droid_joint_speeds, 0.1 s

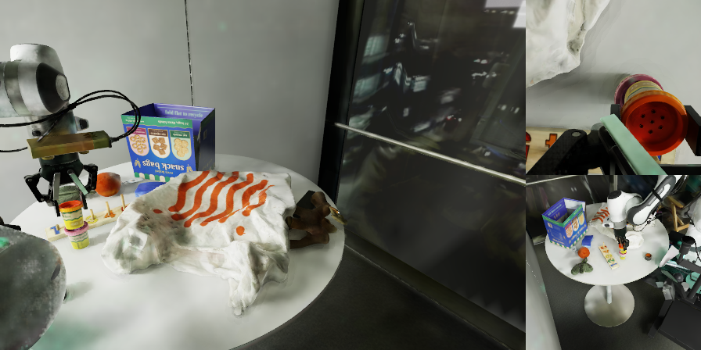R joints 18 0 24 -138 -1 130 -24, 298 -335 103, -10 11 -99, 40 91 6, 51. Camera -342 57 499, 34 -83 -44, -92 -39 3

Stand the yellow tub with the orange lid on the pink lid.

[0.00, 0.04, -0.01, 0.03, -0.02, 0.01, 0.01, 0.87]
